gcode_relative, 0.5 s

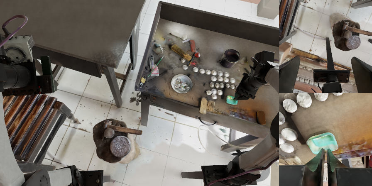R 330 -413 44, 14 -9 -99, -60 -80 -1, 4. L 274 356 324, 49 0 -87, 3 -100 1, 87. Camera 17 58 839, 40 -2 -91, -4 -100 0

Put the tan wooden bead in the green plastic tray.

T1 G91 G1 X-0.2 Y0.2 Z-6.6 A0.1 B0.7 C-0.1 S19.5
